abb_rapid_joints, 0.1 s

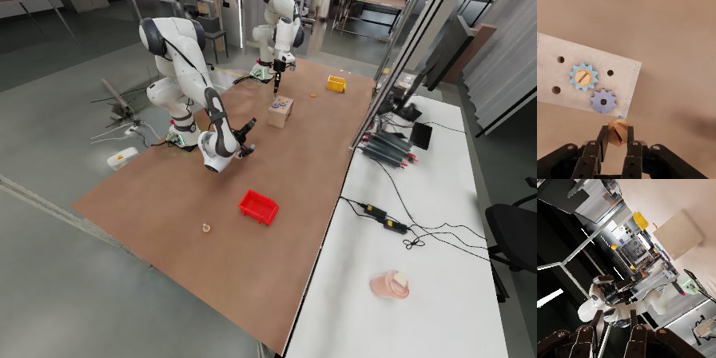R joints -7 22 -20 -134 73 68 -31, 421 -431 261, 2 99 10, -60 9 -79, 34. L joints -36 24 -23 -95 5 125 -81, 378 -59 258, 0 -16 -99, 37 -92 15, 25. Camera 853 -1147 882, -23 55 -80, 88 46 6
T_ROB_R: MoveAbsJ [-7.4,21.8,-20.0,-134.3,72.7,68.0,-30.9], vmax, fine, tool0;
T_ROB_R: g_MoveTo 34.2;
T_ROB_L: MoveAbsJ [-36.4,24.5,-23.4,-95.4,5.3,124.9,-81.4], vmax, fine, tool0;
T_ROB_L: g_MoveTo 25.2;

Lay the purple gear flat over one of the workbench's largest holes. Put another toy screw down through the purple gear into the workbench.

T_ROB_R: MoveAbsJ [-8.6,20.3,-21.9,-132.7,69.1,69.5,-29.0], vmax, fine, tool0;
T_ROB_R: g_MoveTo 34.7;
T_ROB_L: MoveAbsJ [-38.1,26.6,-22.3,-93.3,7.9,121.7,-83.1], vmax, fine, tool0;
T_ROB_L: g_MoveTo 0.3;
